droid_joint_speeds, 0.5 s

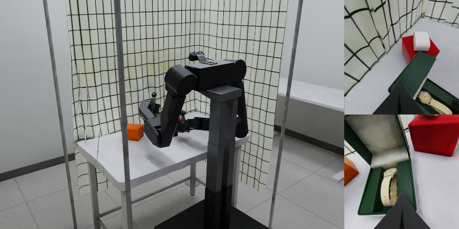R joints 5 9 48 -105 -29 -56 10, 340 -57 50, 88 3 -47, -15 -93 -33, 0. L joints 20 -1 -9 87 24 -48 -56, 472 -2 154, 43 -74 -51, -87 -50 0, 0. Camera -1073 1159 834, 72 -61 -34, -64 -76 0

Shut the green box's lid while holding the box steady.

[0.00, -0.01, -0.01, 0.00, 0.00, 0.01, -0.01, 1.00, -0.03, -0.03, -0.05, 0.03, -0.01, 0.03, 0.05, 1.00]
